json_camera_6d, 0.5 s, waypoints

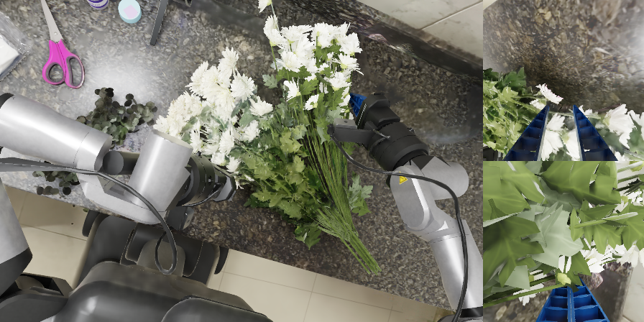R 255 -147 839, -28 -66 70, 7 -74 -67, 0. L -40 28 778, 29 4 96, -82 -50 27, 33. Camera 856, 20 3 -98
{"right": {"position": [0.255, -0.147, 0.839], "rotation": [-0.956, 0.138, -0.258, 0.073, -0.743, -0.666], "gripper": 0.000}, "left": {"position": [-0.040, 0.028, 0.778], "rotation": [-0.490, 0.865, 0.109, -0.823, -0.500, 0.267], "gripper": 0.033}}

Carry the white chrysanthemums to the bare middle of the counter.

{"right": {"position": [0.182, -0.198, 0.835], "rotation": [-0.910, 0.327, -0.256, -0.071, -0.729, -0.681], "gripper": 0.000}, "left": {"position": [-0.054, 0.015, 0.773], "rotation": [-0.340, 0.930, 0.140, -0.889, -0.366, 0.275], "gripper": 0.035}}
